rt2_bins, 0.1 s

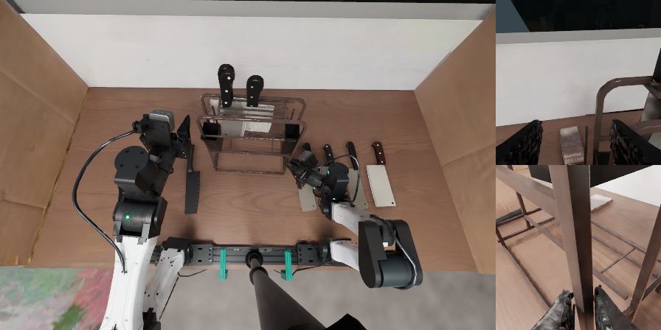R 313 -121 138, 65 72 -26, 74 -67 0, 12. L 307 204 424, 98 -19 -8, -19 -98 0, 47. Camera -8 39 895, 38 -1 -93, 0 -100 1

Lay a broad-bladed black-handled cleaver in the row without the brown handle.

0 128 128 128 128 128 128 255 128 118 132 128 122 129 122
